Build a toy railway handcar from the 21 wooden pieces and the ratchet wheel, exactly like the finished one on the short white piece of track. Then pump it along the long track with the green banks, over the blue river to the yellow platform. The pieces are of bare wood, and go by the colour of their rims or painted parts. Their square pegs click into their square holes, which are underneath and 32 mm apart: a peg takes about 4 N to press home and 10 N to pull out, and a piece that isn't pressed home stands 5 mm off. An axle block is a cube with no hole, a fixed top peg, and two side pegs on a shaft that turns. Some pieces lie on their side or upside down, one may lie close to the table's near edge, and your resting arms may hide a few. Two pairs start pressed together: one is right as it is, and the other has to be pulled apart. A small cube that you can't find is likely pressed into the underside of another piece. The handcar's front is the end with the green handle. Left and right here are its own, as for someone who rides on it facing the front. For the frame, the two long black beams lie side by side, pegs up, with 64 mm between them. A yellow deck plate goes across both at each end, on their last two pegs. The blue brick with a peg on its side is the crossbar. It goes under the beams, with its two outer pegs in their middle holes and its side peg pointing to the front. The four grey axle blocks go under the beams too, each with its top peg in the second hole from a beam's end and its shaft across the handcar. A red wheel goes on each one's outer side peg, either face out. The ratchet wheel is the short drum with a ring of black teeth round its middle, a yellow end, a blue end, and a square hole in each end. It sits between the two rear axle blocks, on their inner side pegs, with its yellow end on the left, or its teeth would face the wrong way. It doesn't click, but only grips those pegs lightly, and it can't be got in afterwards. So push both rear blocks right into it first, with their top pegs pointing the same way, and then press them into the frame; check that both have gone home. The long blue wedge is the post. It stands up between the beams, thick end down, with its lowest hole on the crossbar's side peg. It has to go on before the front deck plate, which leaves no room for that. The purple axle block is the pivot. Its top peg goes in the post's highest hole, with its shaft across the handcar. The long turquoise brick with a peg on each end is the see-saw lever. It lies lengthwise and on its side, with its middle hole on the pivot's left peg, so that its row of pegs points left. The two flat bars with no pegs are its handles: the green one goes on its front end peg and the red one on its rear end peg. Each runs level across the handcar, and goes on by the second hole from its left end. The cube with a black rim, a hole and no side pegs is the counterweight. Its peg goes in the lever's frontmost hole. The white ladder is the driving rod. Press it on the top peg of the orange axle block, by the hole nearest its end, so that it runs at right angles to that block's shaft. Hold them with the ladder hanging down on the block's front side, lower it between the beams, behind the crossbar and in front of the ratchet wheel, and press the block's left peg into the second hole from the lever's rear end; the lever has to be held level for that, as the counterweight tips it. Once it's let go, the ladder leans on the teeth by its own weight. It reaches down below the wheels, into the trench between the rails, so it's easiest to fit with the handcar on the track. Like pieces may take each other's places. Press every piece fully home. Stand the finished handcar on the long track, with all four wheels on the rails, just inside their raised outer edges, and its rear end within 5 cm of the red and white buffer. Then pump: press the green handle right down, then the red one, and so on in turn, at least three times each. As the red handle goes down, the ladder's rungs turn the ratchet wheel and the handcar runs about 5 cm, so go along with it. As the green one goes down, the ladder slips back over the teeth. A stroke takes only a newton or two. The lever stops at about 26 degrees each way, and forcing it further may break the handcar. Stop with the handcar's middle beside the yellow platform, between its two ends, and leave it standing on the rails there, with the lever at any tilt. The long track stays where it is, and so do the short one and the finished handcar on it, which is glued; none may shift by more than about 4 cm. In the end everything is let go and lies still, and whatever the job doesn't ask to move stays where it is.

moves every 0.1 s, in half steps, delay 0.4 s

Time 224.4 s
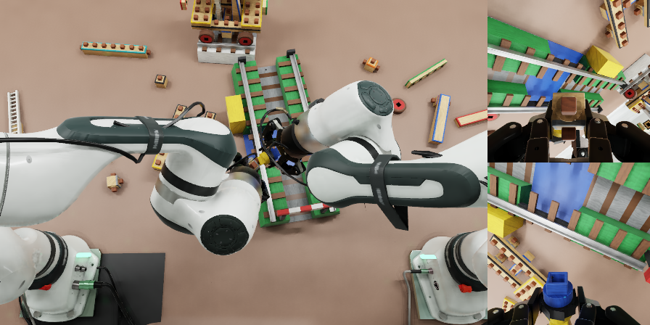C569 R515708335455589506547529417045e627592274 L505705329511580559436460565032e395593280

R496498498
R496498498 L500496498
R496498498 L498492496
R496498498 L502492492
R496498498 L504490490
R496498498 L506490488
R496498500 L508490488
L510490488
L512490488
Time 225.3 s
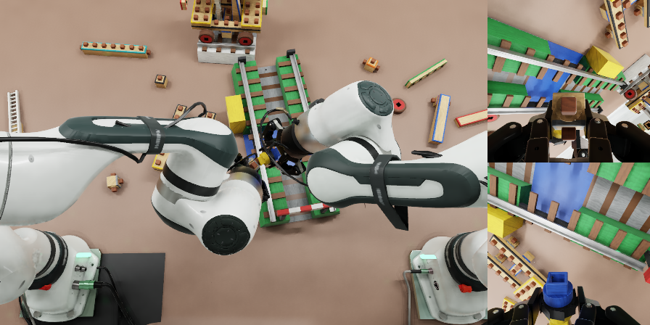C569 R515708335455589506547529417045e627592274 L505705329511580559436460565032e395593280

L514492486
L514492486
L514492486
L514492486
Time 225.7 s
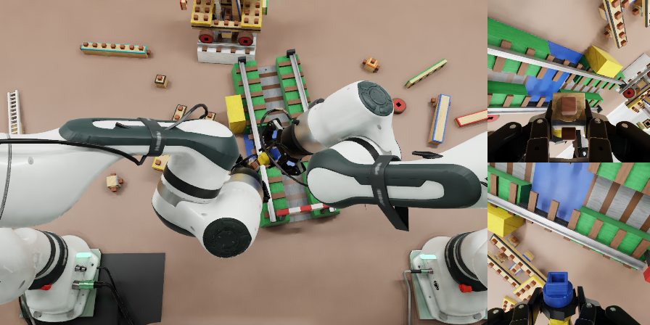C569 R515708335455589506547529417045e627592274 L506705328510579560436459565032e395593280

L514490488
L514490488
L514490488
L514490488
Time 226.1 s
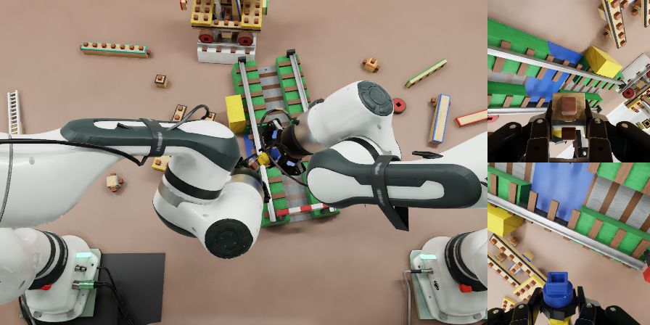C569 R515708334455589505547529417045e627592274 L506705328509579560436459565032e395593280

L512490490
L510490492
R500504502 L508492494
R500504504 L508492496
R500504504 L508492496
R500504504 L508492496
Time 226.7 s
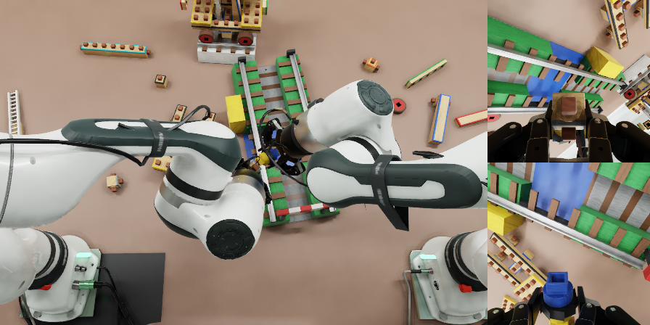C569 R515708334455589505548529417045e627592274 L506705327510580559436459565032e396593280

R500504504 L508492496
R500504504 L508492496
R500504504 L508492496
R500504504 L508492496
R500504504 L508492496
R500504504 L508492496
R500504504 L506496500504514486490
R500504504 L506500504510524476490
R498504504 L506502510512536470490
R492498504 L502496512510542470490
R484492502 L496490512510544474490
R478488502 L494484514510544476490
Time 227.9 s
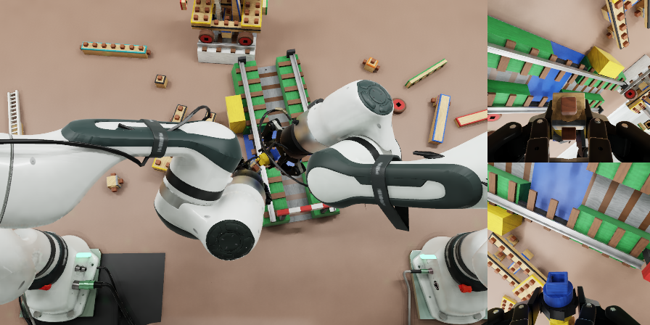C569 R515708334455589505548528417045e627592274 L507705327511579560436460566032e395593280

R476486498 L492484512508538480490
R474486496504498504490 L490482510506532484490
R472486494504498504490 L490480508504522490490
R472488492504496504490 L488480506504516492490
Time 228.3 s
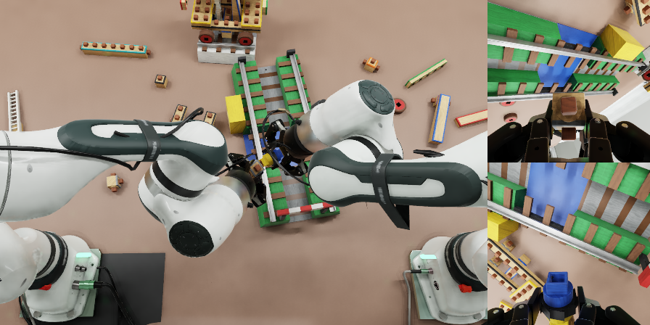C569 R517710334456590504547527416045e627592274 L509708329532574559444465575032e393593279

R470486490504496504490 L490480504502510496490
R468486488504496504490 L490478506502506500490
R468486488502496504490 L490478506502502500490
R468486488502498504490 L490478506502498502490
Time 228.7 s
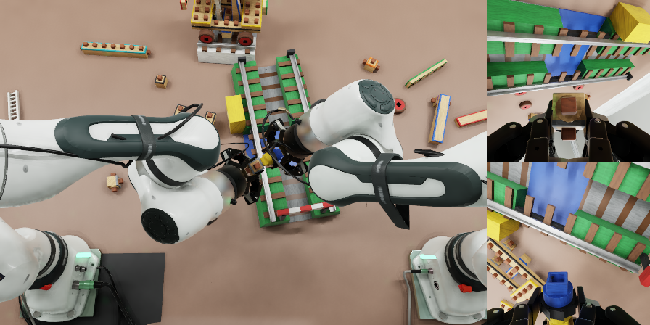C569 R517709335456590504547527416045e627592274 L510708330546570555453467582032e391592280

R468486488502498504490 L490478506504496500490
R468486488502498504490 L490478506506496496490
R468486488502498504490 L490480506508500496490
R468486488502498504490 L490480506508502494490
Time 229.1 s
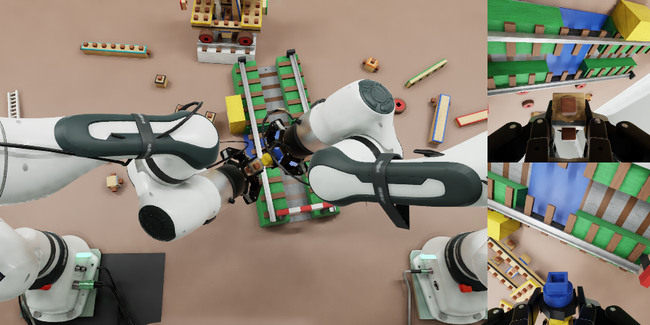C569 R517709335456590504548527417045e627592274 L510708330547570554454468583032e391592280

R468486488502498504490 L490480506508504494490
R468486488502498504490 L490478506506504496490
R472488492 L488482504506502498490
R476490496 L486484502
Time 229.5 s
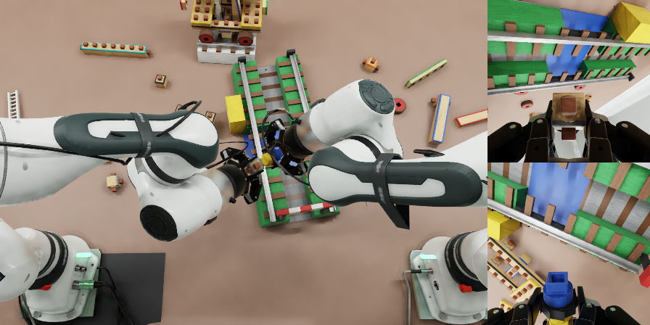C569 R517709335456590504548527417045e627592274 L510708330546571554453468582032e391592280

R478490496502500504490 L484484502
R480490498 L484484502504502500490
R480490498 L484484502
R480490498 L484484502
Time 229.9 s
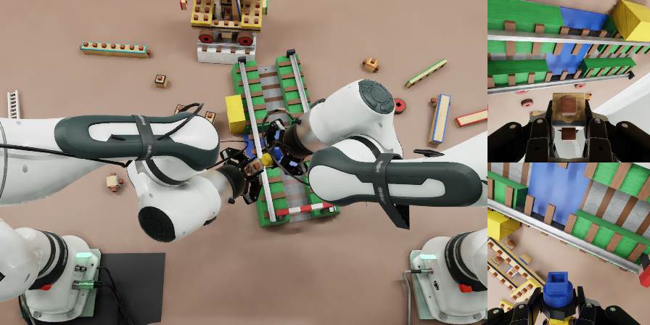C569 R517709335456590504548527417045e627592274 L510708330547570554453468582032e391592280

R480490498 L484484502
R480490498 L484484502
R480490498 L484484502
R480490498 L484484502
R480490498 L484484502
R480490498 L484484502
R480490498 L484484502
R480490498 L484484502
R480490498 L484484502
R480490498 L484484502
R480490498 L484484502
R480490498 L484484502
R480490498 L484484502
R480490498 L484484502
R480490498 L484484502
R480490498 L484484502
R480490498 L482486500
R480490498 L478488498500500500490
R474488492 L482486504500504498490
R468488486502498504490 L486482508502506498490
R468488486502498504490 L486482508502506498490
R466486484502496504490 L488480508500506502490
R464486482502496506490 L488480510498504506490
R464486482502496506490 L488478510500498506490
R464486482502496506490 L488480508502494504490
R464486482502496506490 L488480508506492498490
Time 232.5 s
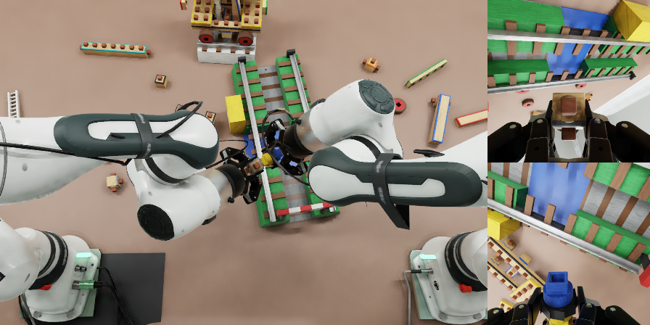C569 R517709335456590504548527417045e627592274 L510708330548570553453469583032e391592280

R464486482502496506490 L490480508510490494490
R464486482502498506490 L490482510512494490490
R464486482 L490482510514498486490
R464486482 L490482512512506488490
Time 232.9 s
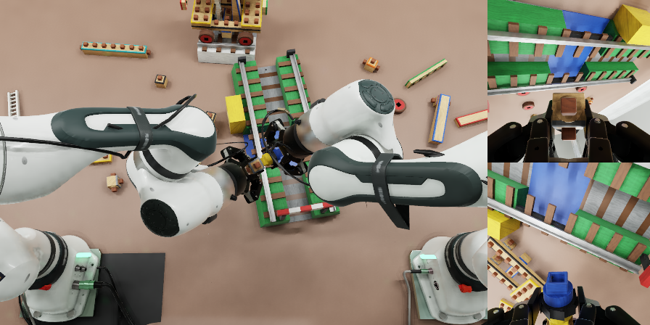C569 R517709335456590504548528417045e627592274 L510708330545573552453470583032e391592280

R464486482 L490482512508510492490
R464486482 L488482510504510500490
R464486482 L488482510500508504490
R464486482 L488482510500504506490
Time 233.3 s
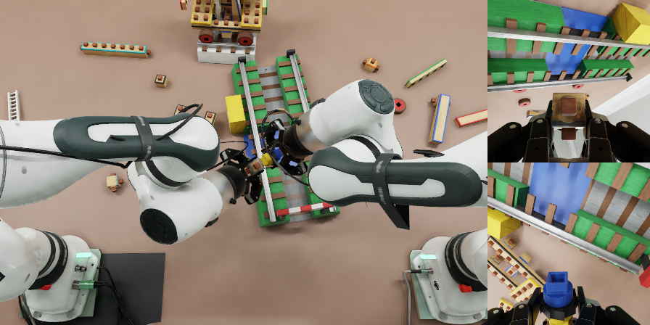C569 R517709334456590504549528417045e627592274 L510707330547569555450469581032e391592279

R466486484 L488482510500500504490
R470488488 L486486510
R474490492502502504490 L484488508
R476490494 L484490506
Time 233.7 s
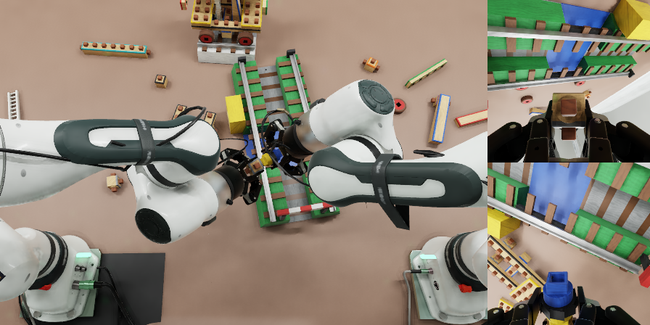C569 R517709334456590504549528417045e627592274 L510707330549568554452469582032e391592280

R476490494 L484490506
R478490496 L484490506502502502490
R478490496 L484490506
R478490496 L484490506
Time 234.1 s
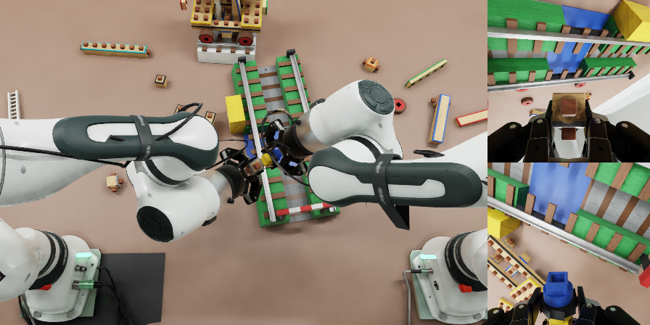C569 R517709334456590504549528417045e627592274 L510707330548569554452470582032e391592280

R478490496 L484490506
R478490496 L484490506
R478490496 L484490506
R478490496 L484490506
R478490496 L484490506
R478490496 L484490506
R478490496 L484490506
R478490496 L484490506
R478490496 L484490506
R478490496 L484490506
R478490496 L484490506
R482492496 L484490506
R488496498500502502490 L484490506
R490496498 L484490506
R494498498 L484490506
R494498498 L482490506
R494498498 L482492506
R494498498 L482492506
R494498498 L482492506
R494498498 L482492506
R494498498 L482492506
R494498498 L482492506
R494498498 L482492506
R494498498 L482492506
R494498498 L482492506
R494498498 L482492506
R494498498 L482492506
R494498498 L482492506
R494498498 L488494504
R494498498 L492496502500500500490
R494498498500500500516 L492496502
R494498498500500500516 L492496502
R494498498500500500516 L492496502
R496500498500500500510 L490500502
R502506498 L476512502
R506508500 L470518502
R506508500 L472518502
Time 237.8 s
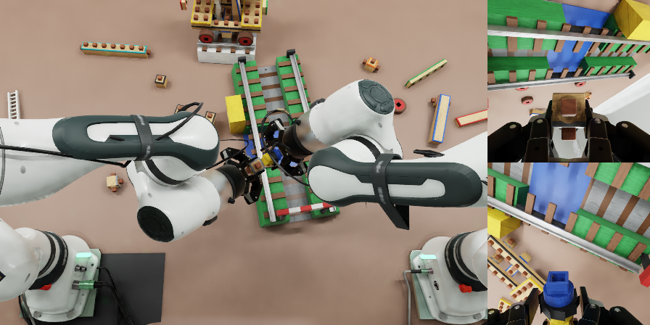C569 R516709334456590504549528417056e627592274 L511706330549569554452470582032e391592279

R506508502 L476514504
R506508502 L482506506
R506508502 L490498504
R504508502 L494492504
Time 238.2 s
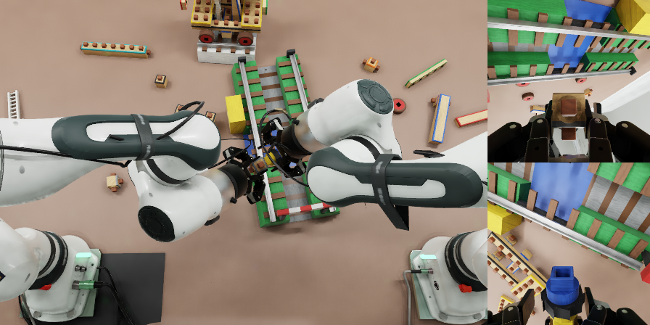C569 R515708334455589504549528418061e627592274 L512706329549569553452470583032e391592279

R514492502 L498490502
R522474504 L498490500
R530452502502498500500 L498494500
R540428502504496500500
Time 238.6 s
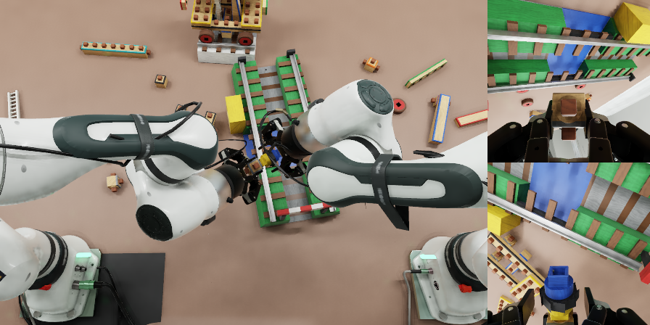C569 R516708334456590504549528418061e627592274 L509708330548570553452470582032e391592279

R536416498516470500500 L492500500492490494490
R532414496528444500500 L488500498482480486490
R524432494536422500500 L476496500470468476490
R516452494540412502500 L466492502464458470490
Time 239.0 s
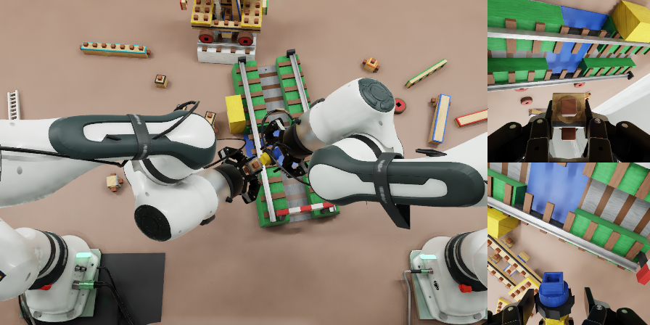C569 R517708334456590503549526417061e628592272 L509707330548569554452470582032e390592279

R510470494542406502506 L458488504456448464490
R506480496542404502506 L452486504452442462490
R504486496542404502505 L452488502448436460490
R502488496542404502500 L452490502446432460490
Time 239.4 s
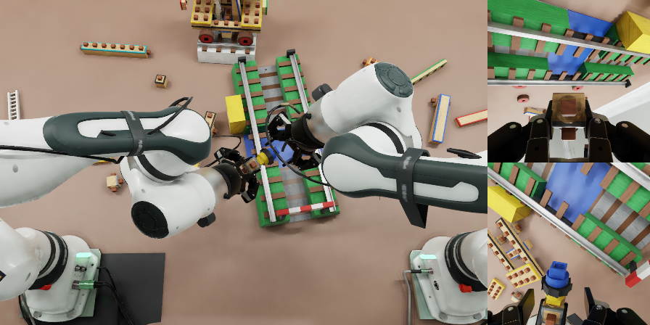C569 R520698333456590501568534435061e634592266 L507706330548571551443481580032e389592277

R500490498542404504500 L454494502446430460490
R500492498544404504500 L458498498444428462490
R498492500544402504500 L462502494444428462490
R498494500544402504500 L464504490444428464490
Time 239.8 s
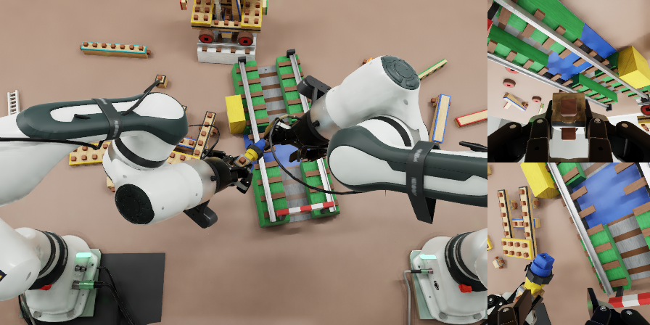C569 R521696333454589498587544480067e636592266 L501704330547575546422512561032e384592273

R496496500544402506500 L466506488444426466490
R494498502542404506500 L468508488442426468490
R492498502542406508500 L470508486442426470490
R490500502540408508500 L470510486442424474490
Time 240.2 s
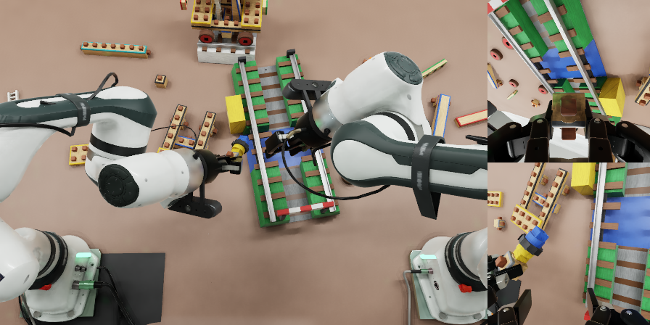C569 R521695332453588495583546531067e638591268 L495703332547578541412541522032e379591270

R490500502538416508500 L470512486444424476490
R488498504534422508500 L470514486444424478490
R482508502528436506500 L472514484444424480490
R476516502522446506500 L472514486442422482490
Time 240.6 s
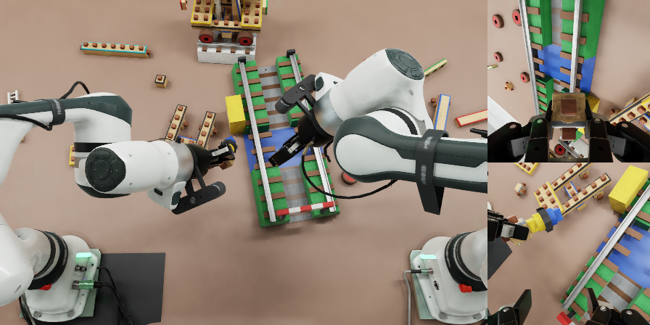C569 R522695331453588492557537574067e639591269 L491702332547581535421557476032e373591270

R470526502514464504500 L476514484442422484490
R466534504510478502500 L480512484442422486490
R468524508506488504500 L484512482442422488490
R472514510504492504500 L486512482442422488490
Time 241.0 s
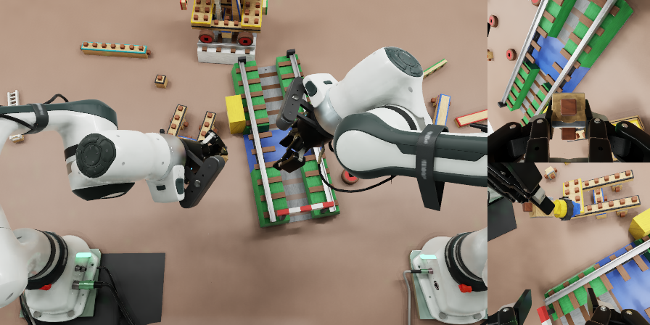C569 R522696330453588490526525593067e639591271 L487702333547583530448553434032e369592271

R478502510504494504500 L492510484442422490490
R480496510504494506500 L498508484442422490490
R482492510504494506500 L504508486442420492490
R482494508504494506500 L510506486442420494490
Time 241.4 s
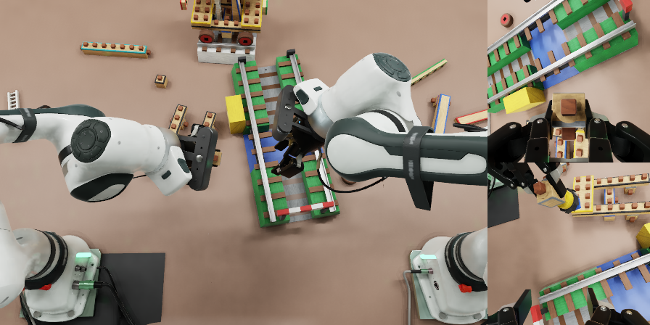C569 R520701329454588488516521596067e636591274 L484703333545586524486534407032e365592271

R484496508 L514506486442420496490
R488500506 L516506488442420496490
R494502504 L520508490442420500490
L522512492442420502490
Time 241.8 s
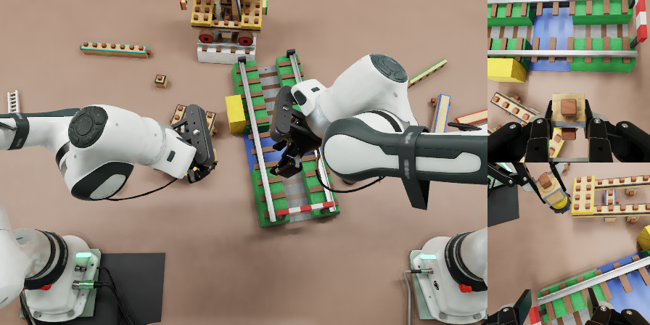C569 R519701330454588489515520597067e635591275 L482703333544588518527506404032e364592271

L528514494442418504490
L532516496442418506490
L538522496442418508490
L542524496442418510490
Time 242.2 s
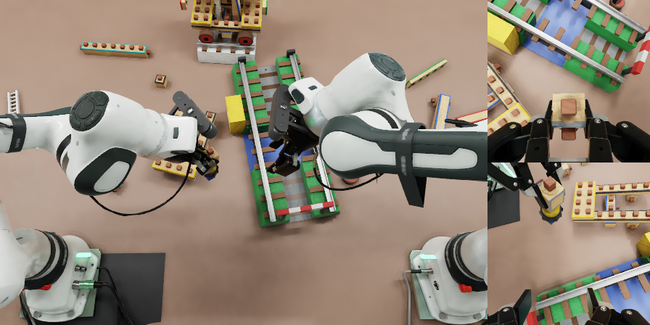C569 R517701331453587489513520597067e634591276 L482702332544589511563479425032e365592271

L544526496442418512490
L546526496442418512490
L548526496442418514490
L548526496442418514490
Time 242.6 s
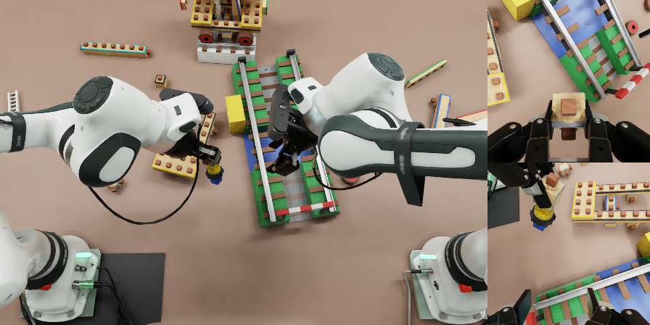C569 R517701331453587488513520597067e634591276 L484701332543590505586461466032e367592270

L548526496442418516490
L550526496442418518490
L552524496442418520490
L554524494442418520490
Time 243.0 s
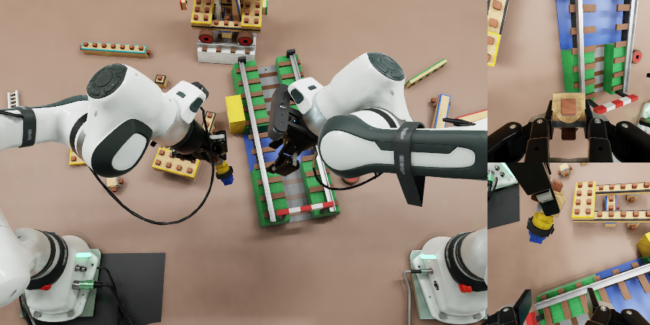C569 R517701331453587488513520597067e634591276 L487701332541591499590460515032e372591272

L556524494444420520490
L556526494444424522490
L554526494448430522490
L556526494452436522490
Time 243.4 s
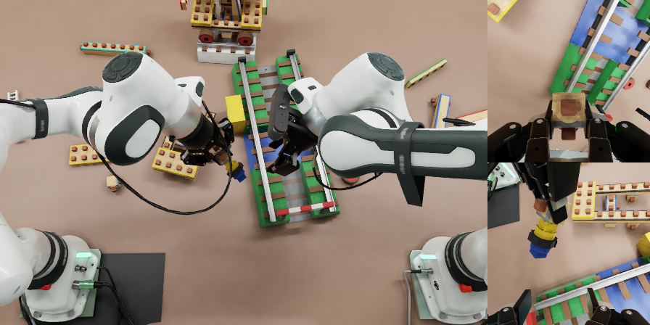C569 R517701331453587488513520597067e634591276 L491701332539592493575473560032e377591274

L554524494458444520490
L550524492460450520490
L546524492464458518490
L542524492468464518490
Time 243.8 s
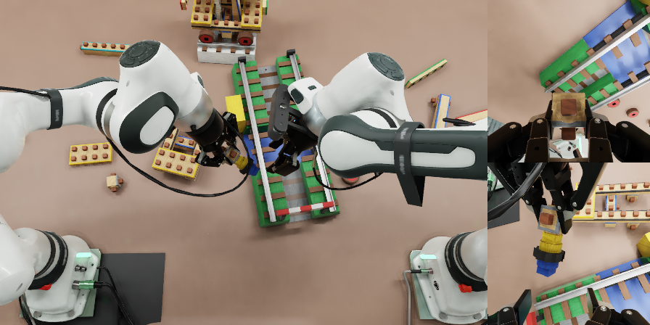C569 R517701331453587488513520597067e634591276 L496701333537592486546494588032e383591278

L534524492474476514490
L528526490480486512490
L522526490486494510490
L518524488488498508490
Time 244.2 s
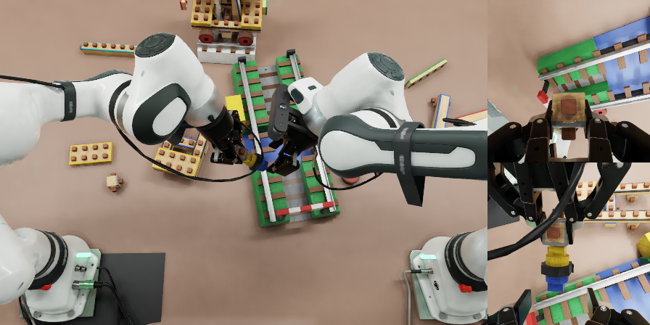C569 R517701331453587488513520597067e634591276 L500701333536591482522510597032e387592282

L518524488488498508490
L518522488488498508490
L516522490490500508490
L512520496492500506490
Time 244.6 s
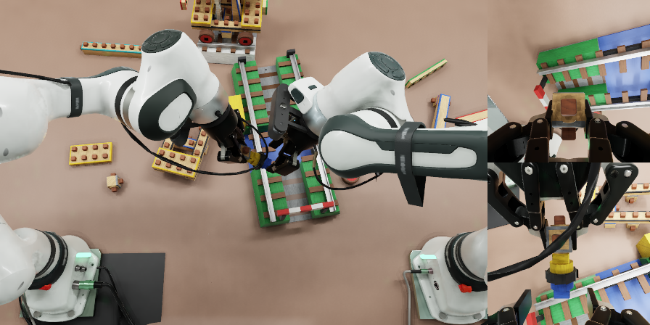C569 R517700331452587489513520597067e634591276 L502701333536591481515515598032e389592284

L506516500
L500510502
L496502502
L494496500
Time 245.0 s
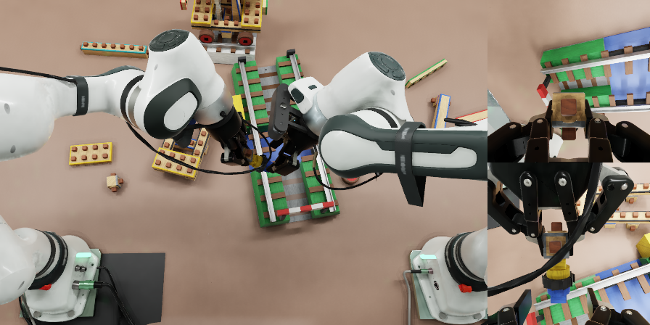C569 R517700331452587489513520597067e634591276 L504702332534591477513519597032e390593285

L492494498
L492496498
L492496498
L492496498
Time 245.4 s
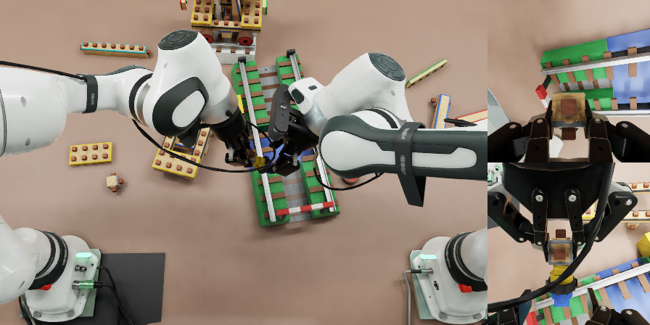C569 R517701331453587489513520597067e634591276 L505705332533591475513522597032e393594288

L492496498
L492496498
L492496498
L492498498
L492502498
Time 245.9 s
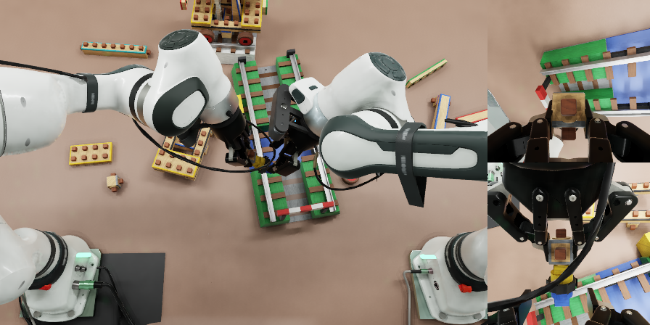C569 R517700331453587489513520597067e634591276 L505705332533591475513521597032e393593288

L494504498
L496504498
hold
hold
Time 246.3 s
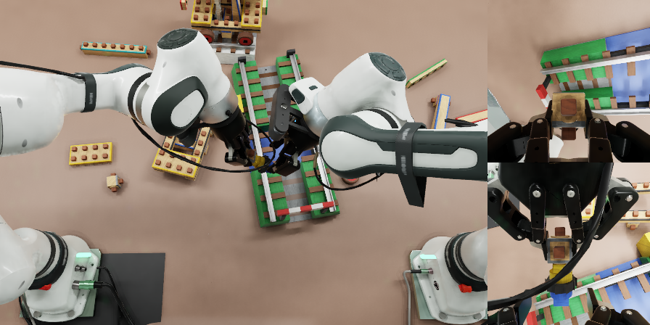C569 R517701331453587489513520597067e634591276 L505704332533591476513521597032e392593287

hold
L502498502
L502498502
L502500502
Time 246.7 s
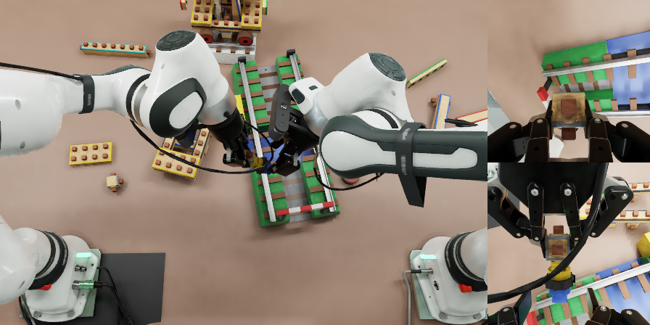C569 R517701330453587489513520597067e634591276 L504704332533591476513521597032e392593287

L502500502
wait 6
R490510498
R480520498498502502500
R480520498
R476528502
R474536506
R472540508
R474538508
R474536510
R474532510
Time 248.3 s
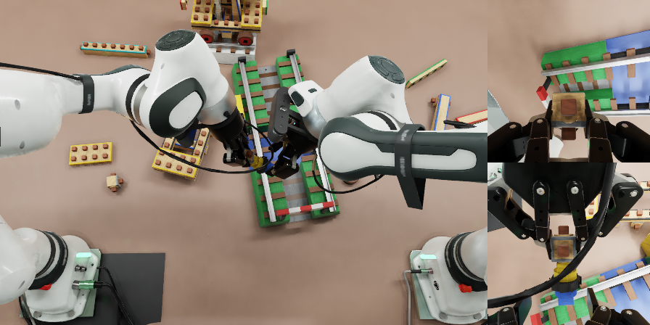C569 R516701329452587488514522597067e634591276 L504704332533591476513521597032e392593287

R472530510
R472528510504496502500
R472528510504496502500
R472526512504494502500
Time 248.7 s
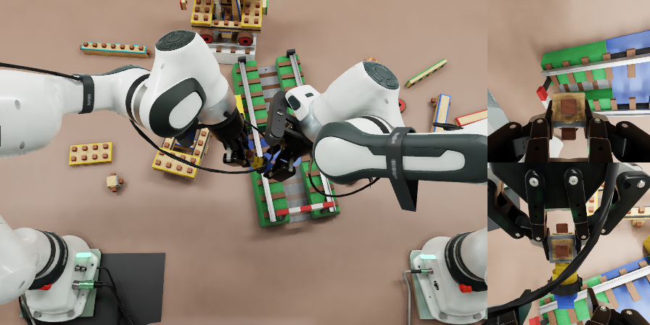C569 R515704328452587488515522596067e632591277 L504704332533591476513521597032e392593287

R474524512504494502500
R474520514504494502500
R474516514504496502500
R474514514504496502500
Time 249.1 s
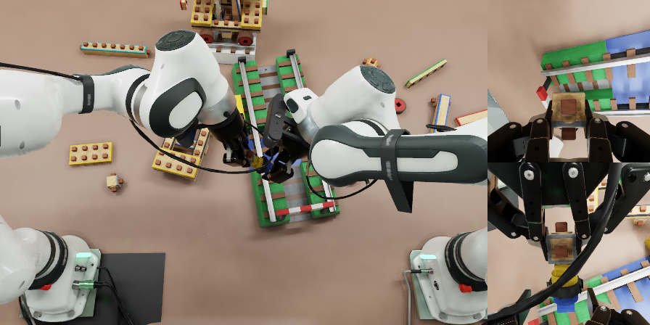C569 R515706328452587488516522596067e631591278 L504704332533591476513521597032e392593287

R474514514504496502500
R474514514504496502500
R476514512
R482512508
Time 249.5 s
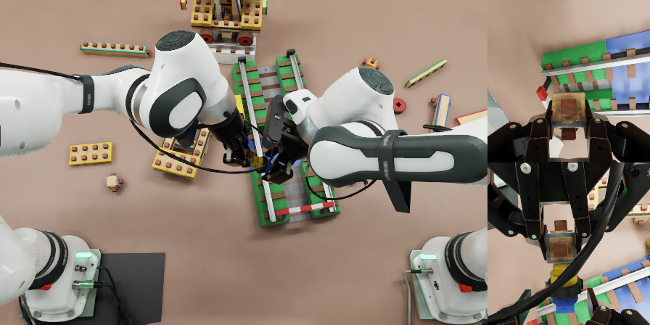C569 R515707328452587488515522596067e630592279 L504704332533591476513521597032e392593287

R490508506
R496502504
hold
R506494500
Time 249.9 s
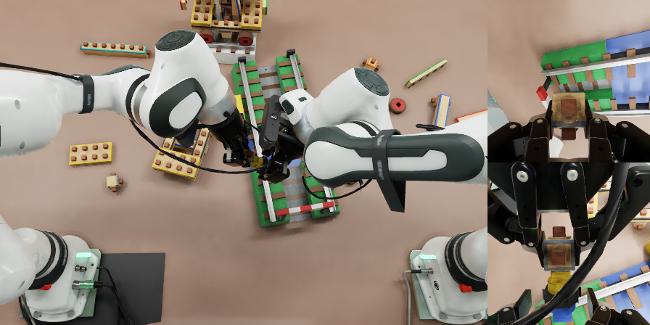C569 R512708329452587489514520597067e628592280 L504704332533591476513521597032e392593287

R506494498
R508494498
R508494498
R506494496
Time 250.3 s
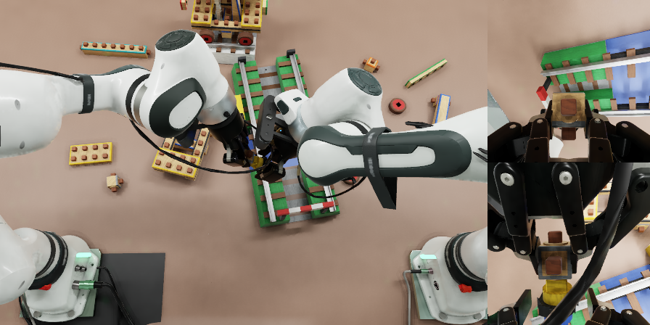C569 R510710329452587488513520597067e626592282 L504704332533591476513521597032e392593287

R506494496
R506494496
R506494496
R508496496500500500460
R508498496500500500460
R508502496500500500460
R508502496500498498460
R506502498500498498460
